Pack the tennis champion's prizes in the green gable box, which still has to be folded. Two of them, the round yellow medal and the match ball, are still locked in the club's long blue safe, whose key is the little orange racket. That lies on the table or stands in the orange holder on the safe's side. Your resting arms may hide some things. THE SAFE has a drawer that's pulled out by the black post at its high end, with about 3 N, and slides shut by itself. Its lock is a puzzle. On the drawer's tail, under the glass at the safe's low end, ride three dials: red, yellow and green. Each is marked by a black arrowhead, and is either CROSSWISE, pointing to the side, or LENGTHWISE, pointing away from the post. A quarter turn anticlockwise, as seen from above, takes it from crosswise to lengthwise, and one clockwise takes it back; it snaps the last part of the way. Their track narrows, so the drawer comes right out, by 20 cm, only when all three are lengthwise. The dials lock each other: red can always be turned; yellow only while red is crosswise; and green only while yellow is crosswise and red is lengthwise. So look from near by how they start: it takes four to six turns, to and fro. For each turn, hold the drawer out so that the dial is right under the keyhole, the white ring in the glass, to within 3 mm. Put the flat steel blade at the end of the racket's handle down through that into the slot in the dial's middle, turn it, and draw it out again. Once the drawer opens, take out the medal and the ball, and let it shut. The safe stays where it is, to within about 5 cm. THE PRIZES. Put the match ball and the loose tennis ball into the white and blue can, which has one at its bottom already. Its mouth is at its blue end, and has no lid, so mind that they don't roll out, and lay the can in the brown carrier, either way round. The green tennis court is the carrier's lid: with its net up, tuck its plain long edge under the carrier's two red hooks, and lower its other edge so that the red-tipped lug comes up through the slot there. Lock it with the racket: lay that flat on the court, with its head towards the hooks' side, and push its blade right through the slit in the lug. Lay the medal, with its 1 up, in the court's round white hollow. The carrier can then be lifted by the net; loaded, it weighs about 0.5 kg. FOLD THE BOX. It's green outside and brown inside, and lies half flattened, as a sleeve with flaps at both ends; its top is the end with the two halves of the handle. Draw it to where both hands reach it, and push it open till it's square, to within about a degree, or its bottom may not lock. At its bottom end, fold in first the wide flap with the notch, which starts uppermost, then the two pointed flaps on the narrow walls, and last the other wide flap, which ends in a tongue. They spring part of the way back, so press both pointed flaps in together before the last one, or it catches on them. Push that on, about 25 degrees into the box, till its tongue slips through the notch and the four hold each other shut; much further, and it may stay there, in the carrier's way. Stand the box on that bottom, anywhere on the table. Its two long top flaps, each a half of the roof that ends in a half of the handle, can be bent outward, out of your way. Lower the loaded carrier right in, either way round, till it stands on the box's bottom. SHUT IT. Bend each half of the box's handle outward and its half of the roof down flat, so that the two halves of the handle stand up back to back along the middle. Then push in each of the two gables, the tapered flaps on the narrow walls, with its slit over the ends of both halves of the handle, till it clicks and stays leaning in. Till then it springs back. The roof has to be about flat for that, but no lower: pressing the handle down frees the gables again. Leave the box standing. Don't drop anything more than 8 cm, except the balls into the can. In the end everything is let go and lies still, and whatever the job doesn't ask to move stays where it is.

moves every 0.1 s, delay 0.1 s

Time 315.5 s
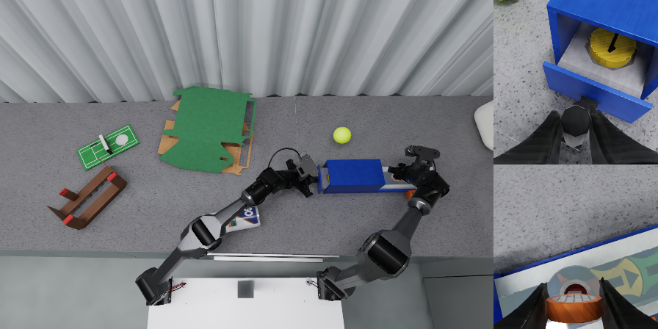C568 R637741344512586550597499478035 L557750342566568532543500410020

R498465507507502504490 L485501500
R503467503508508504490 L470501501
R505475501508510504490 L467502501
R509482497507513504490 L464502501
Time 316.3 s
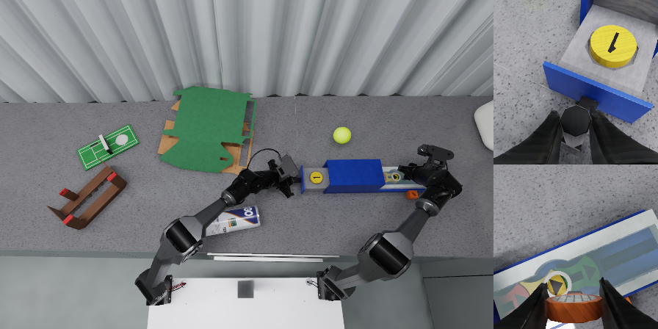C568 R642734340517586547593501464035 L539750341566568532543500410020

R514491496508515501490 L464503500
R515492493506515501490 L462503499500501501490
R515493491505515500490 L462503500
R514493490505514500490 L464504499
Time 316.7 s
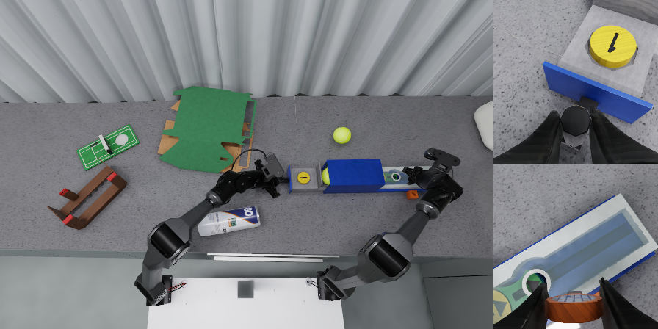C568 R646735335525587543587500450035 L528750341566567532543500410020

R509492495506510499490 L476503498
R508491498506508499490 L480503498
R507491499506508499490 L481503499
R507491499506508499490 L481503499
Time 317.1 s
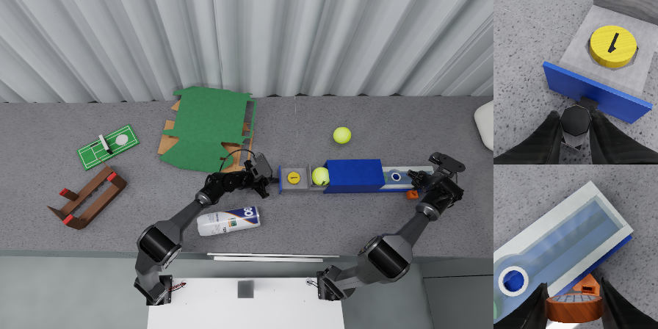C568 R649736331530588538581498441035 L519750341566567532543501410020

R507491500506507499490 L483503498
R506491501506506499490 L486503498
R505491502506505499490 L488503498
R505491503506505499490 L489503498
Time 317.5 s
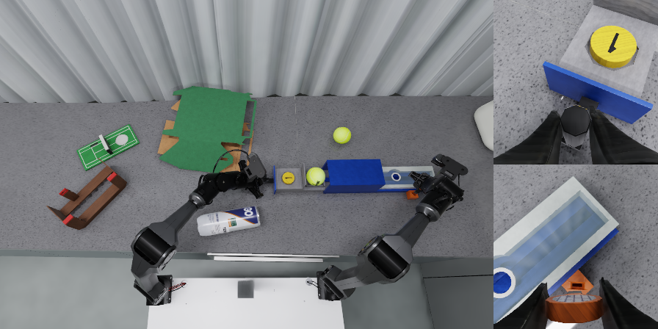C568 R651737329533588535577497436035 L515750341566567533544501410020

R505491503506505500490 L489503498
R505491502506505500490 L489503498
R504491503506503499490 L492503498
R503491505506502499490 L495503498
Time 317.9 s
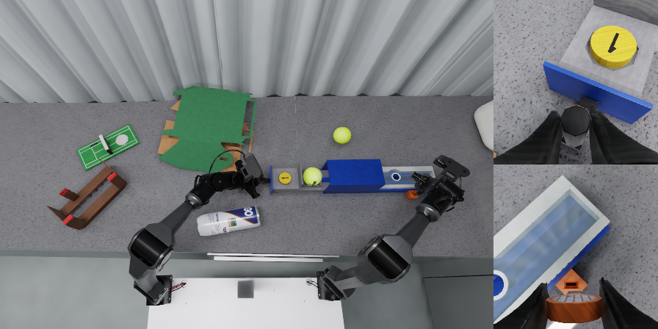C568 R652737327534588533574496433035 L512750341566567533544501410020

R501492506506501500490 L497503498
R501492507506501500490 L497503498
R501491507506501500490 L498503498
R501491507506501500490 L499503498
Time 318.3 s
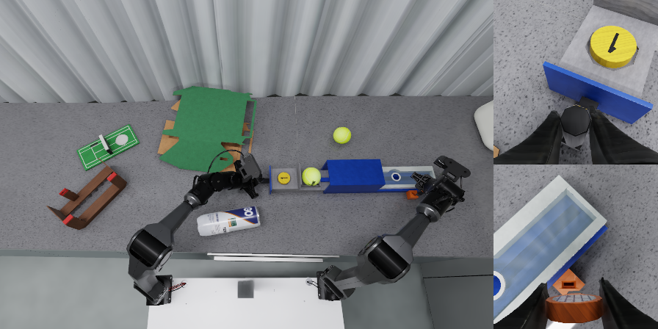C568 R653737327535588533574496433035 L511750341566567533543501410020

R501491507506501500490 L499503498
R501491507506501500490 L499503498
R501491507506501500490 L499502498
R501492507506501500490 L499503498
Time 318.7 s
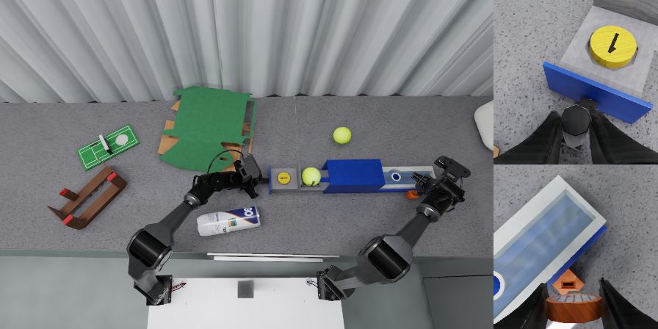C568 R653737327535588533574496433035 L511750341567567533543501410020

R500493506505501499490 L499503498
R500495505504500499490 L499503498
R500495504503500499490 L499502498
R500496503 L499503498
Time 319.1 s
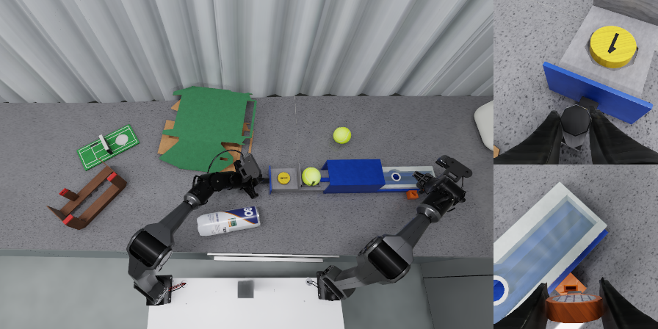C568 R653736328535587535573498432035 L511750341567567533543501410020

R500497503 L499503498
R499497503 L499502498
R500497503 L499502498
R500497503 L499502498
R500497503 L499502498
R500497503 L499502498
R500497503 L500502498
R500497502 L500502498
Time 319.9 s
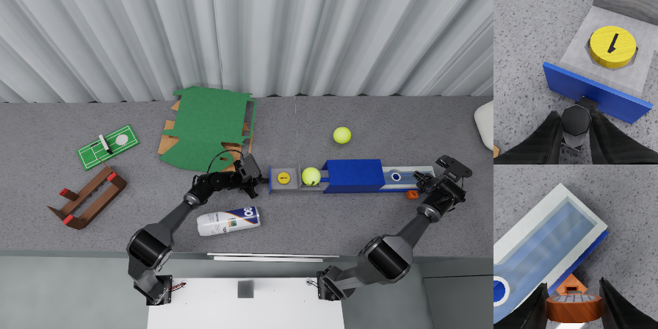C568 R653735328535587535573498432035 L511750341567567532543501410020

R499498502 L500502498
R499499501 L500502499
R500500500 L500502499
L500502498
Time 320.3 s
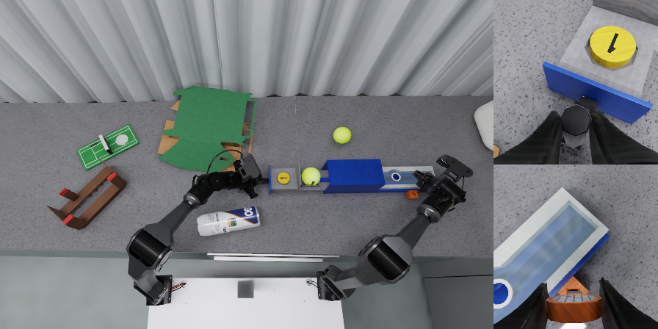C568 R653735329535586536573499432035 L511750341567567532543501410020

L500502498
R499509500 L500502499
R500515501 L500502498
R500516501 L500502498
R499516501 L500502499
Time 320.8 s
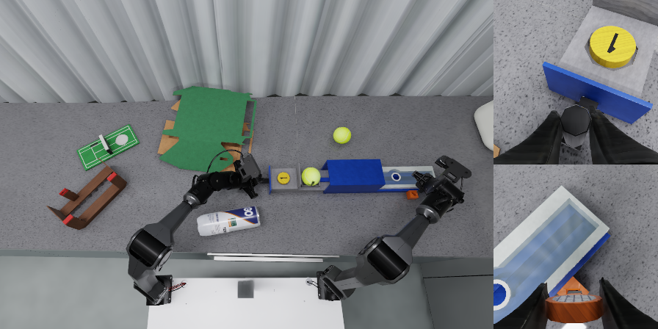C568 R653737328536586537573499432035 L511750341567567532543501410020

R499514501 L500502499
R499514501 L500502498
R499510501 L500502498
R499510501 L500502499
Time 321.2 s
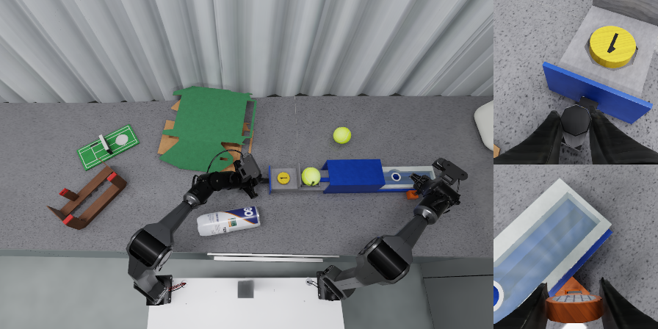C568 R653740328536586537573499432035 L511750341567567532543501410020

R499510501 L500502499
R499512501 L500502499
R499513501 L500502498
R498511500 L500502498
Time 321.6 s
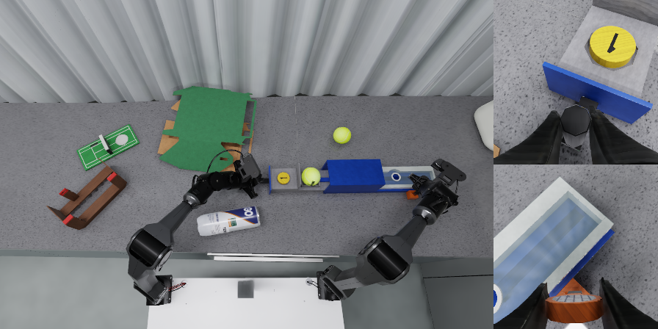C568 R654742329536585538573499431035 L511750341567567532543501410020

R498511500 L500502499
R499511500 L500502499
R499511500 L500502498
R499511500 L500502498
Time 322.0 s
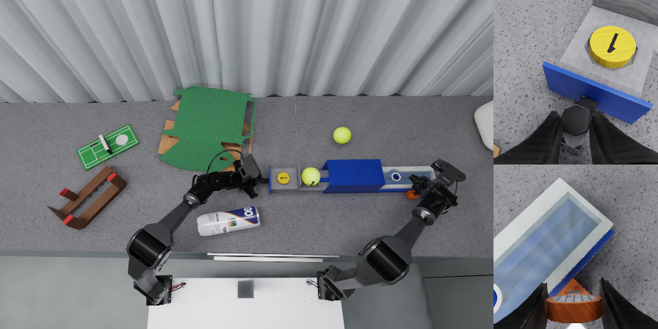C568 R653742329537585538573499431035 L511750341567567532543500410020

R499511500 L501502499
R499511500 L501502499
R499510500 L500502499
R499510500 L500502499
R499509500 L501502499
R499509500 L500502499
R499509500 L500502499
R499509500 L501502499
R499509500 L501502498
R499509500 L501502498
R499509500 L500502499
R499509500 L501502499
R499509500 L501502499
R499509500 L500502499
R498504500 L501502499
R497500500 L501502498
R496496500 L501502499
R495492499 L500502499
R495492499 L501502499
R497490499 L501502499
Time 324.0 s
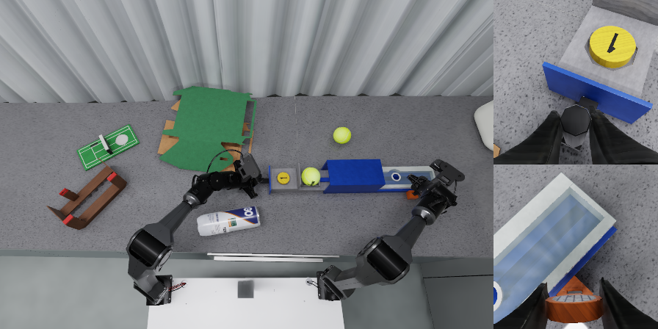C568 R653743329536586537573499432035 L511750341567567532543500410020

R497495499 L501502498
R497499500 L500502499
R497502500 L500502499
R497501500 L501502499
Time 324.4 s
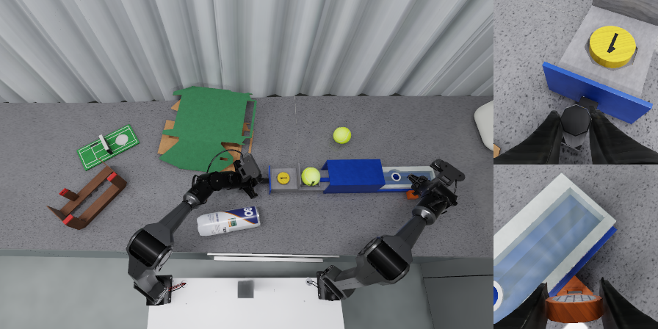C568 R653743329536586537573499432035 L511750341567567532543500410020

R497502499 L501502499
R497503499 L501502498
R498505500 L501502499
R497504500 L501502499
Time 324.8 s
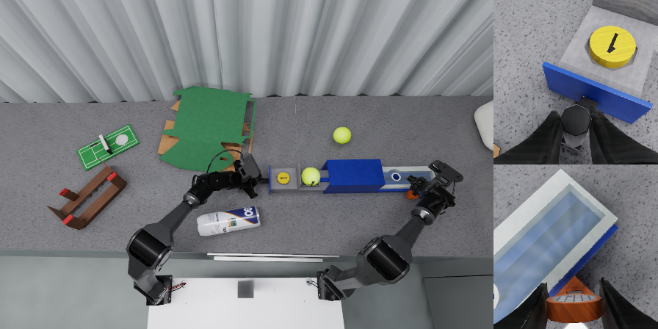C568 R653745329536586537573499432035 L511750341567567532543500410020

R497502500 L501502499
R497500499 L501502498
R497500499 L501502499
R497501499 L501502499
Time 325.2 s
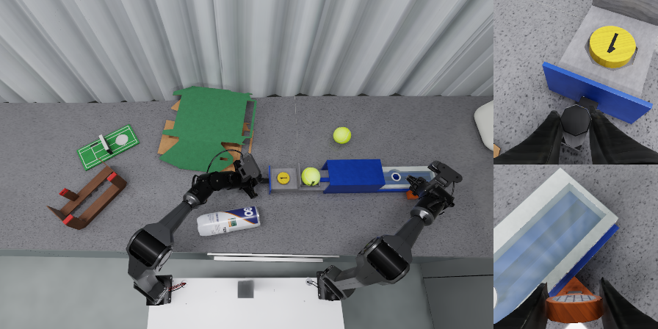C568 R653745329536585538573499432035 L511750341567567532543500410020

R497500499 L501502498
R497500499 L501502499
R497500499 L501502499
R497500499 L501502499
R497500499 L501502499
R497501499 L501502498
R497500499 L501501499
R498501499 L500501499
R498501499
R498501499499501501522
R498501498499501501522
R490484491499500501517
R484465485
R471455490500499498500
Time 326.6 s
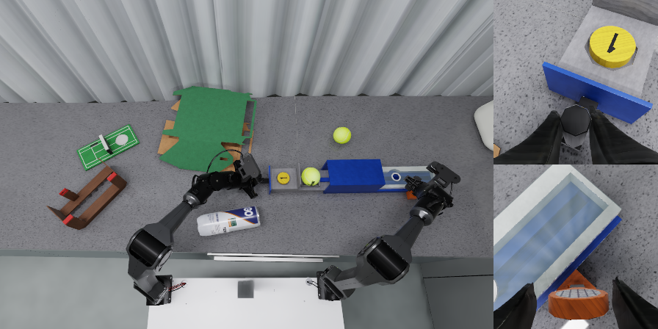C568 R651746327534587536573500431055 L511750341567567532543500410020

R462450498501498497500
R458461507501497496500
R458472511500497496500
R461479513500498495500
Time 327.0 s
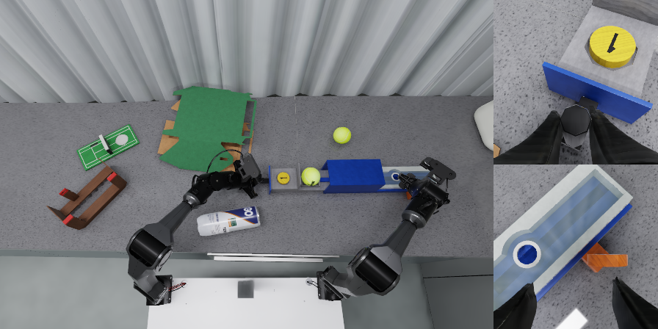C568 R638734327534586537575498434055 L511750341567567532543500410020

R475486508500499496500
R475487505500500496500
R472486504501499496500
R465484505501499495500
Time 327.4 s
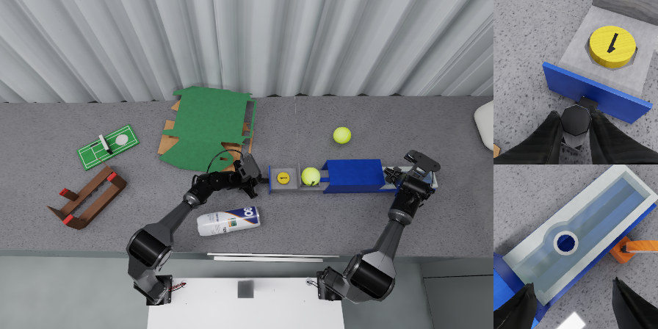C568 R627730331536585538577496437055 L511750341567567532543500410020

R476487503501499495500
R476486500503499495500
R474485499504499495500
R467482499505499494500
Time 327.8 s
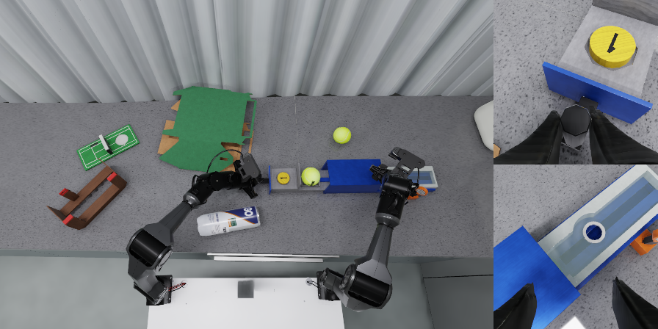C568 R616726332537583542579495439055 L511750341567567532543500410020

R478484499504500495500
R479486498504500495500
R475487498505499495500
R468486498507498494500
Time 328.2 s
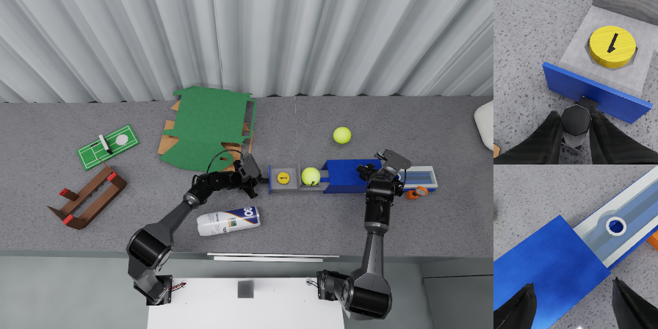C568 R604722332538579548581497441055 L511750341567567532543500410020

R479488499505499495500
R480491500504499495500
R476494502504499494500
R468495503505498494500
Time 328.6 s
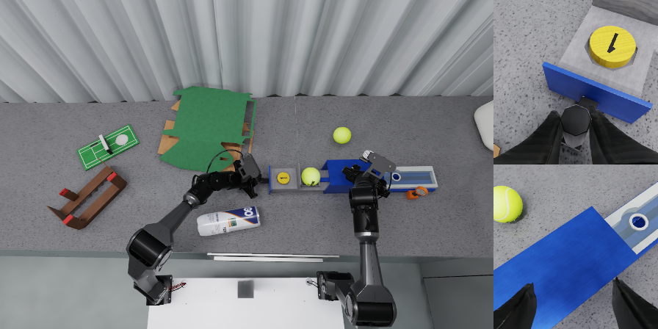C568 R593720332537575555584499445055 L511750341567567532543500410020

R481494502504500494500
R482497504503500494505
R479500506503500493505
R471502507503498492500
